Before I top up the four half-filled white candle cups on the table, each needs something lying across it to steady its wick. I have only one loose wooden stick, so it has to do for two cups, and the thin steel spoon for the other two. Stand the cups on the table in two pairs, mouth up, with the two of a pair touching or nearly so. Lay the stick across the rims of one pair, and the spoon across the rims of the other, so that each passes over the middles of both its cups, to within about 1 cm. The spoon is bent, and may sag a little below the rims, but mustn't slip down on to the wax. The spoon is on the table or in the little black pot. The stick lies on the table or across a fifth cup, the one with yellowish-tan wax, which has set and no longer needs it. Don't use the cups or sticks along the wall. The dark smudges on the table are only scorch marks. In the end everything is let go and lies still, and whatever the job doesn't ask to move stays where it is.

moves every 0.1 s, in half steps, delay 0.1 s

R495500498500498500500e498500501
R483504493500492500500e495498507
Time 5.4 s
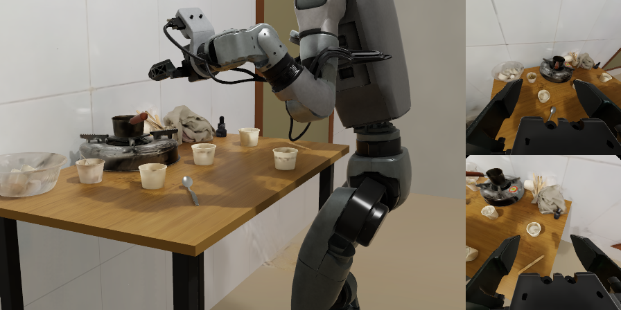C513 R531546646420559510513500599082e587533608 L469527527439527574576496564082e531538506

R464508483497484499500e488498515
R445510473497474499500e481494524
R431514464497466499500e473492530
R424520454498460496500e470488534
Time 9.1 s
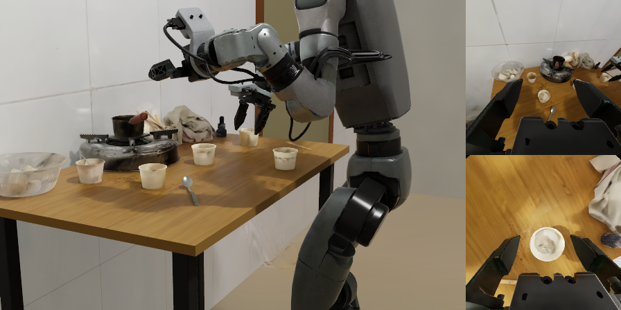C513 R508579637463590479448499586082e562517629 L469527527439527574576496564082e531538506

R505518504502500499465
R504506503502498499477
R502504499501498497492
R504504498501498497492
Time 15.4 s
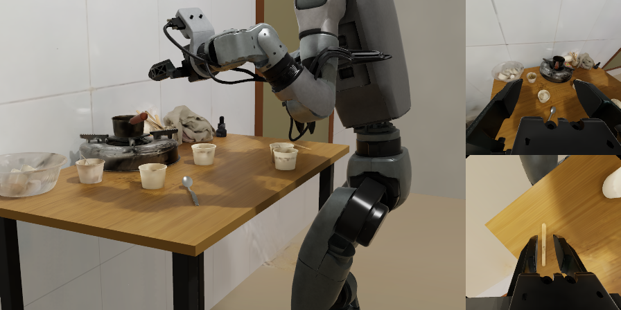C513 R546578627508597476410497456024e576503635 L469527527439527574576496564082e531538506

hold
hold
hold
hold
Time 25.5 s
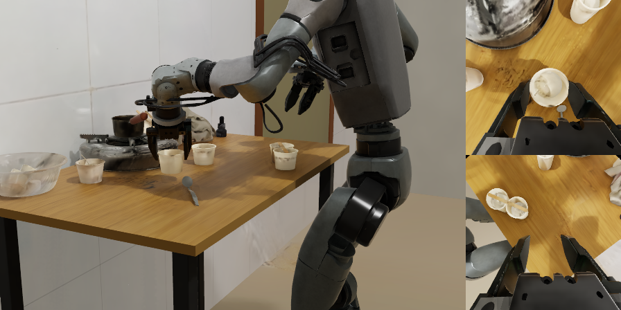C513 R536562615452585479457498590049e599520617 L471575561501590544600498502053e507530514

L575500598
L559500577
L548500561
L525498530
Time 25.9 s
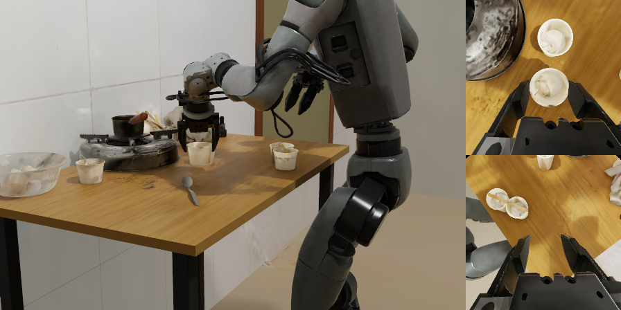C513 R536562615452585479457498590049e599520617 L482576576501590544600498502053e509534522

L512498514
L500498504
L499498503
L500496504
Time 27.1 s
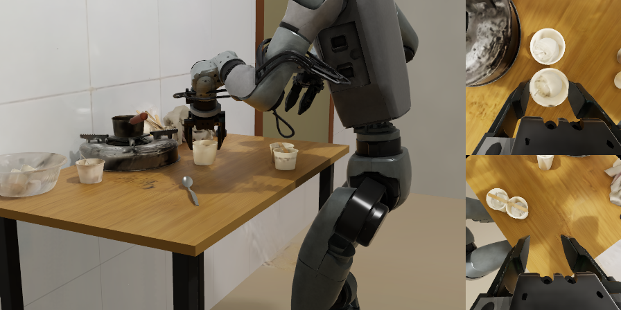C513 R536562615452585479457498590049e599520617 L484576578500590543600499502053e509535525

L495528512
L496524505
L496518502
L497516499
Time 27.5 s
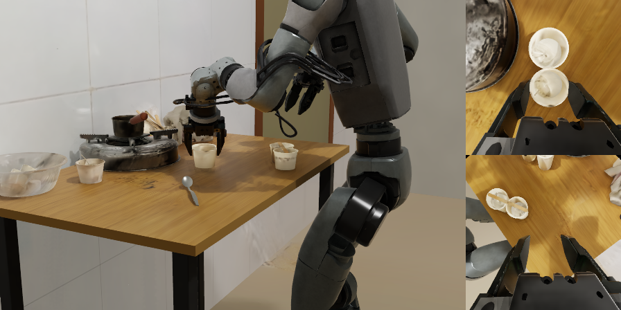C513 R536562615452585479457498590049e599520617 L483579580499590543600500501053e510536526

L501512497499498498517
L501508497499498498517
L504504498499498498512
L503504496
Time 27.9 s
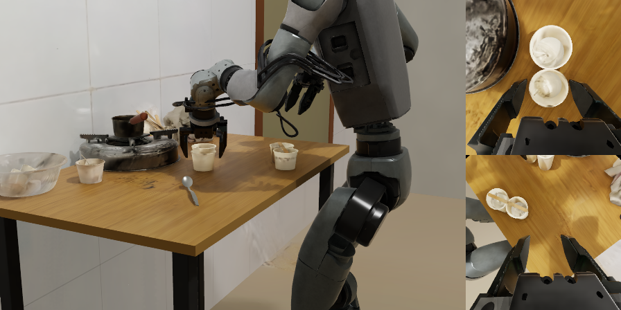C513 R536562615452585479457498590049e599520617 L483580580499590543600501502068e511536527

L503504496
L504504498
L504502498
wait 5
L500478500
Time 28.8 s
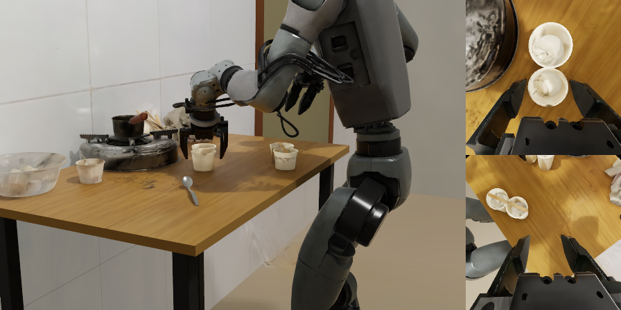C513 R536562615452585479457498590049e599520617 L483581580499591542600500503069e510536526

L500456500
L498446474503498501500
L497450447505496502500
L492472407508492502500
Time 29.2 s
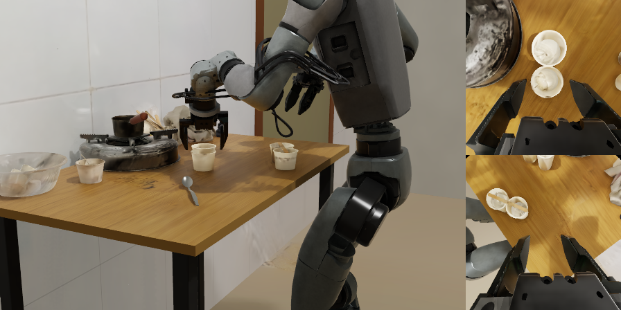C513 R536562615452585479457498590049e599520617 L483575577499590543600500503069e510535523

L488488388513490502500
L486496376516490505460
L480492377520490508460
L474490374521490509468
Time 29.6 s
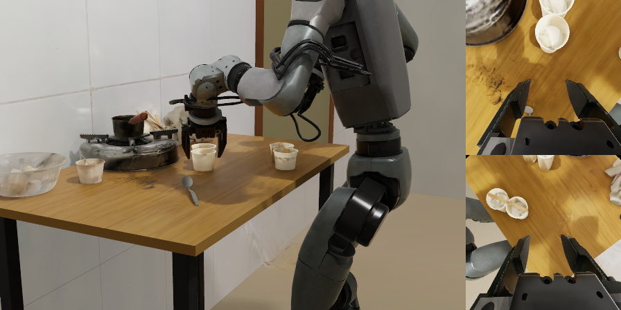C513 R536562615452585479457498590049e599520617 L484575555498589546599498510047e518534506

L472492370519490510487
L474496374516490509495
L477496379514490509500
L481496399511492508500
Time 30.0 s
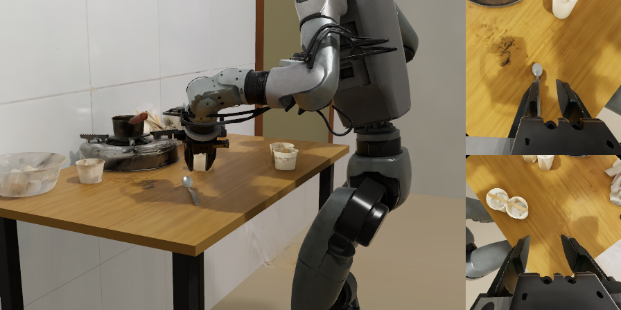C513 R536562615452585479457498590049e599520617 L481576534492584554599499516024e529529495

L485498415509492504500
L491498448505496502500
L496498471
L500498487
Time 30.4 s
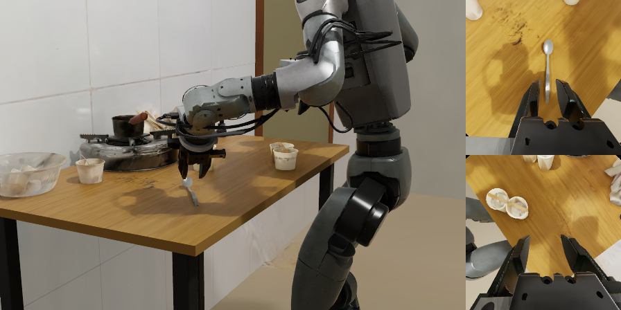C513 R536562615452585479457498590049e599520617 L479576522489580559598500519024e531527493

L499498489
L499500489
L499500489
L501498493
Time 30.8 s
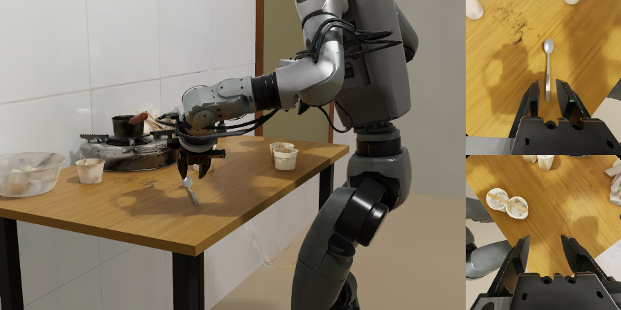C513 R536562615452585479457498590049e599520617 L479576521489580559598500519024e531527492

L500498496
hold
hold
hold
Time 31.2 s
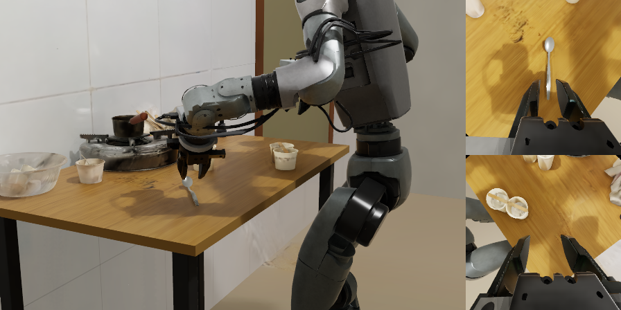C513 R536562615452585479457498590049e599520617 L479576521489580558598500519024e531527492

L503522501
L504544500
L507552501
L511548499
L509538500
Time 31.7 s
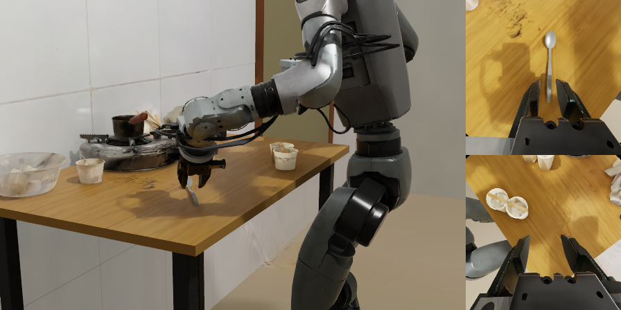C513 R536562615452585479457498590049e599520617 L479581521488580559598500520024e530528494

L507534501
L505524502497502499476
L505514502497502499476
L506508503500502500489
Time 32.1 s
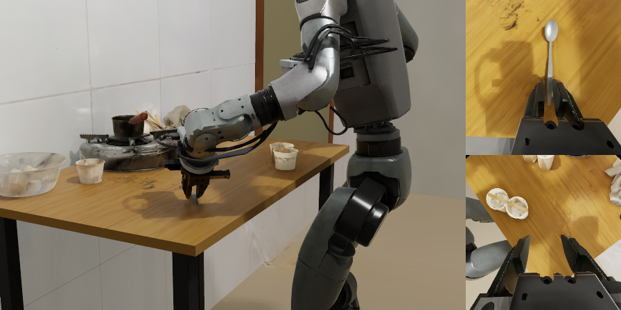C513 R536562615452585479457498590049e599520617 L479585520488580558598500519001e529530495

L506506503
L505506502
L505506502
L505484502
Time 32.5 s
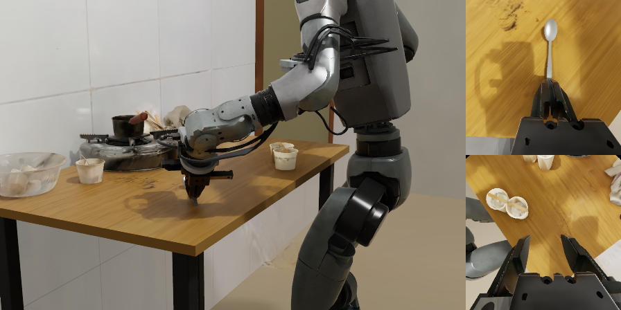C513 R536562615452585479457498590049e599520617 L480585521488580559598501519001e530529495

L504460500
L501438502
L489424506
L490444507
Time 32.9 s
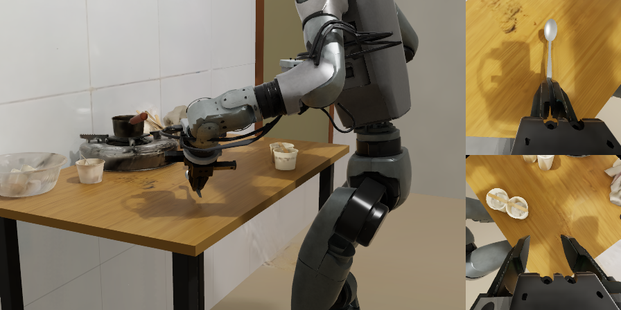C513 R536562615452585479457498590049e599520617 L481578520489581558598500519001e531528493

L491470505
L493488504
L494492501
L496492500
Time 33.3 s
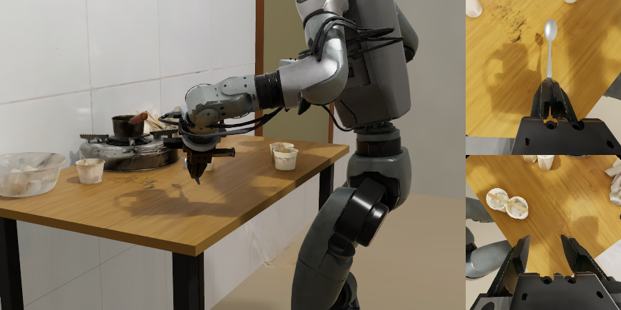C513 R536562615452585479457498590049e599520617 L480575521489581558598500519001e532526492

L496492500
L496494500
L498496501
hold
hold
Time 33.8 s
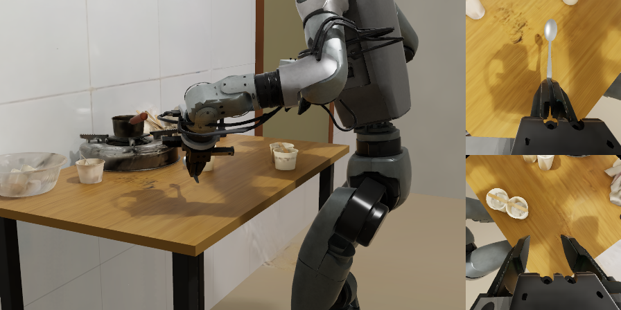C513 R536562615452585479457498590049e599520617 L480574521488580558598501519001e532526492

hold
hold
L501498524497502499499
L502496546
L505496581495508498499
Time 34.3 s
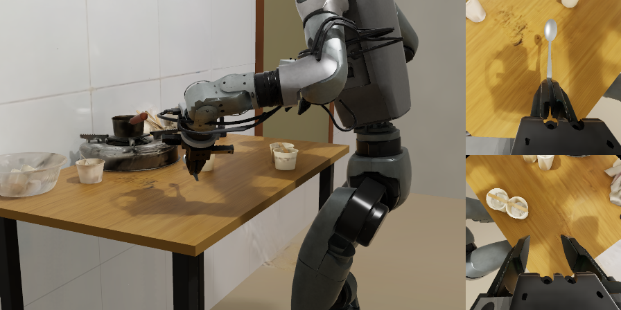C513 R536562615452585479457498590049e599520617 L480573524489580559598501518001e531527493

L507498603492510498499
L512498625490512498499
L517500634489512497499
L518500637489512497499
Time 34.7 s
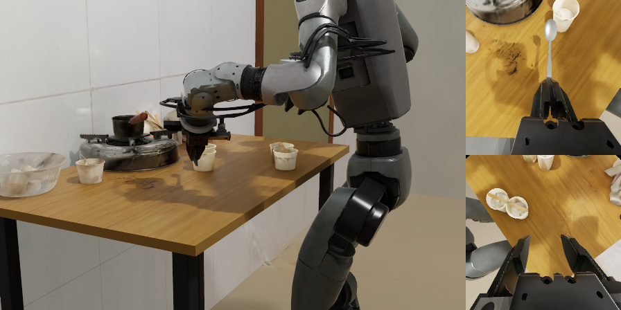C513 R536562615452585479457498590049e599520617 L480571542492581557599502512001e526530497

L518502636488512495499
L519504626486512496499
L519506617486510496499
L516510591486508496499
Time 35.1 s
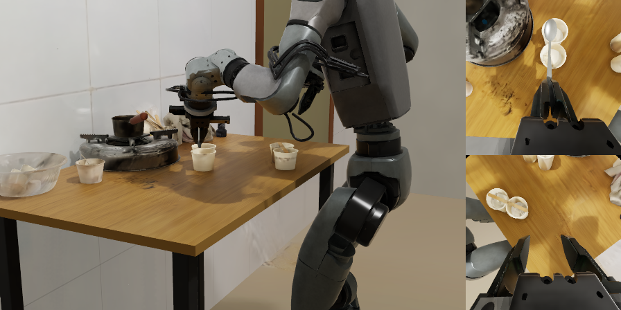C513 R536562615452585479457498590049e599520617 L481569567497583555600501504001e514534510

L512510570489506497499
L505510536491504500499
L502506517494502501499
L500504504
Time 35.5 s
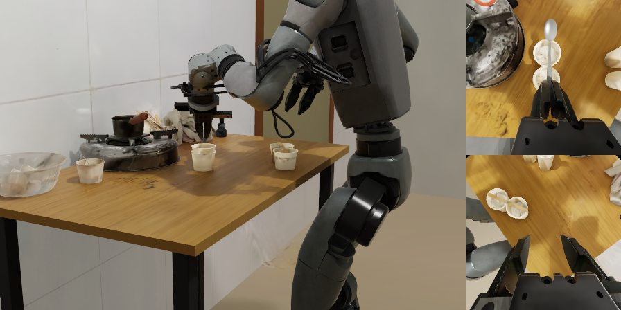C513 R536562615452585479457498590049e599520617 L483570578501586551600498501001e509534521

L497498506
L498498508
L498498508
L497498504
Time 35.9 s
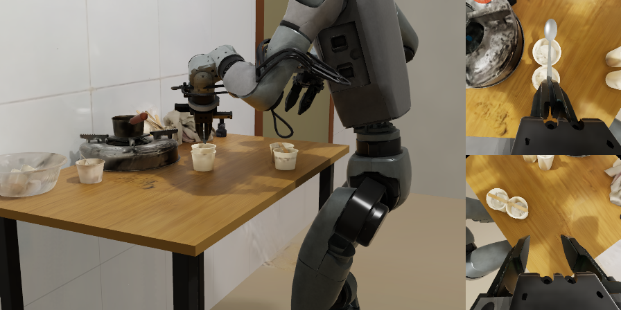C513 R536562615452585479457498590049e599520617 L483570578501586550600499500001e509534521

hold
hold
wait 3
L498516501
L497532499
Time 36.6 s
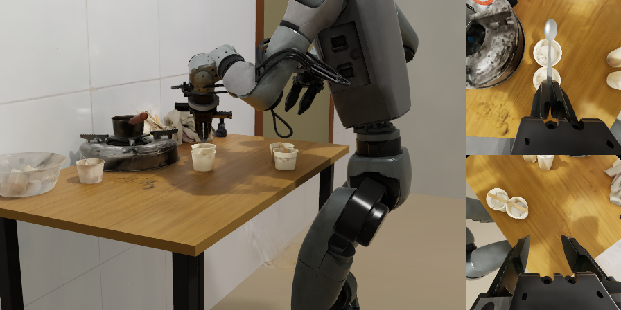C513 R536562615452585479457498590049e599520617 L483570578500586550600500500001e509534521

L497534499
L496526497
L497514499
L502510499
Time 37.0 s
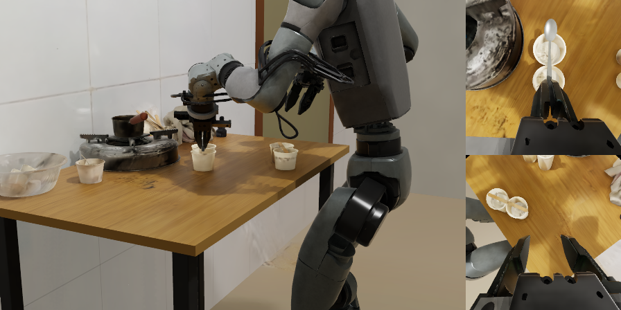C513 R536562615452585479457498590049e599520617 L482575578500587550600500500001e510535522

L502506499502498499514
L502504499502498499514
L502502499502498499511
hold
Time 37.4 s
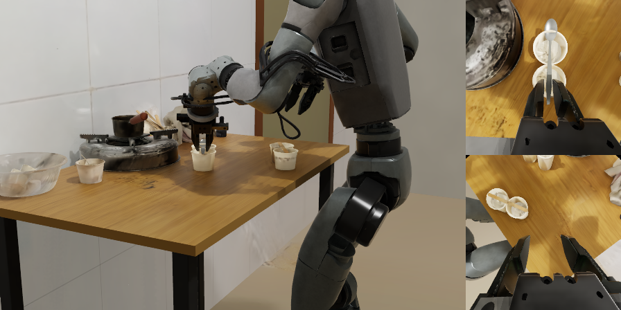C513 R536562615452585479457498590049e599520617 L482576578499587550600501501014e511536522

hold
hold
hold
hold
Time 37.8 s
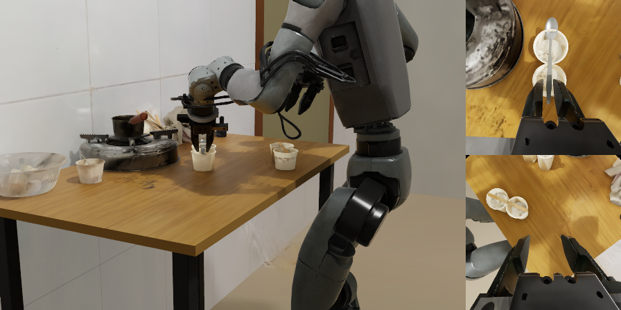C513 R536562615452585479457498590049e599520617 L482576578499586550600500501015e510535521

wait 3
L500478500
L500456500
L501430488
L501420477
L504430464497500499535
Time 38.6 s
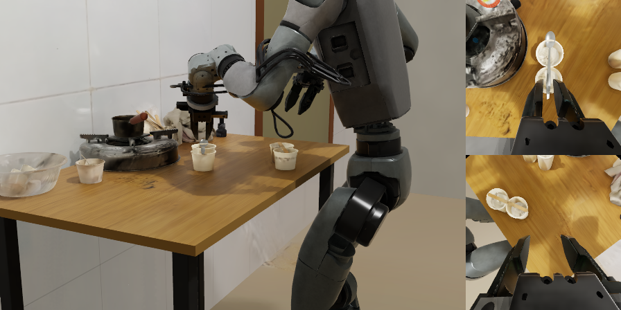C513 R536562615452585479457498590049e599520617 L482566577499586551600501501015e508533520

L504442461499500498535
L504468473499500498522
L501484488501498497505
L499496498
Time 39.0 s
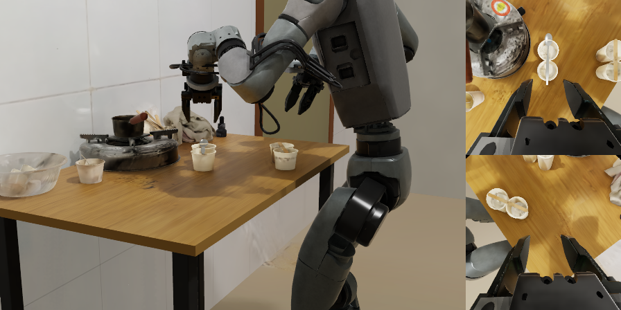C513 R536562615452585479457498590049e599520617 L483559572500586551600500500049e505529516

L495498496
L495500496
L495500496
L496500497
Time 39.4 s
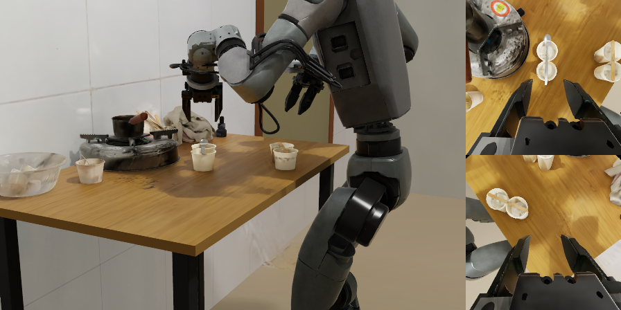C513 R536562615452585479457498590049e599520617 L483558572500586551600500501049e505529516

L496500497
hold
hold
hold
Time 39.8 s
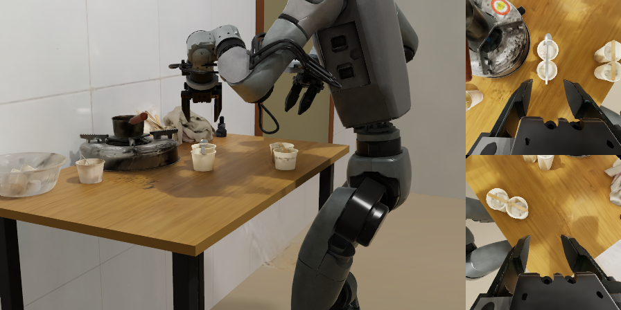C513 R536562615452585479457498590049e599520617 L483559572500586551600499501049e504529516

hold
hold
hold
hold
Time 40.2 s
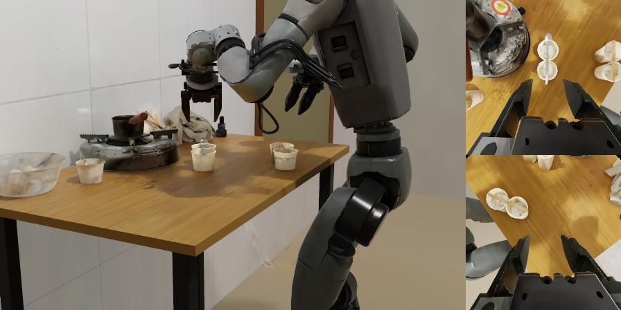C513 R536562615452585479457498590049e599520617 L482558572500586551600500501049e504529516

hold
hold
hold
hold
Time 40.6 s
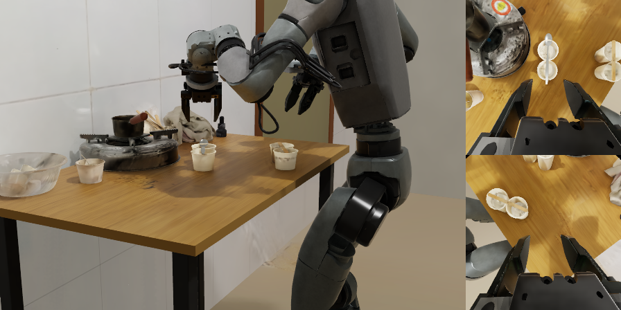C513 R536562615452585479457498590049e599520617 L482558572500586551600500501049e504529516

hold
hold
hold
hold
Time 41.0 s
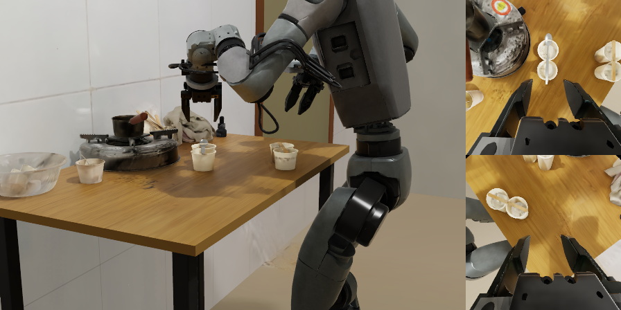C513 R536562615452585479457498590049e599520617 L482558572500586551600500501049e504529516

done
